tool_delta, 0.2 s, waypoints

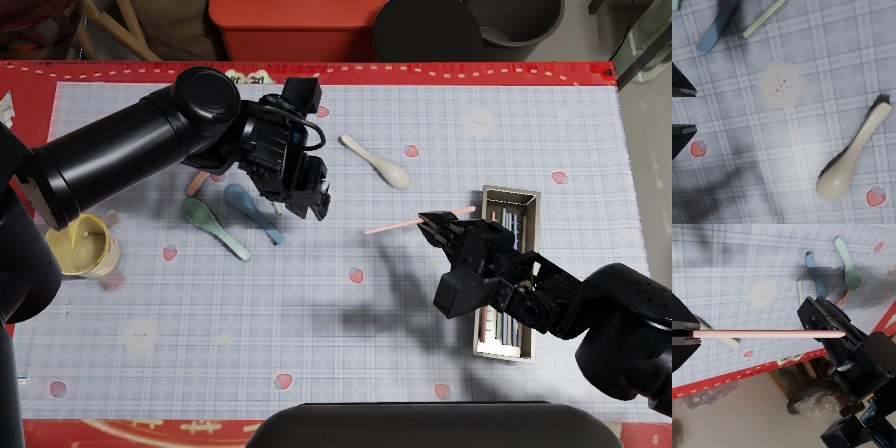R 139 747 230, -59 49 64, 18 -70 69, 5. L -38 782 261, 21 97 -11, 96 -22 -18, 22. Camera 908, 0 96 29, 100 0 0

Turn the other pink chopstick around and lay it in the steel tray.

R487500476505493532495 L512465516513510474499
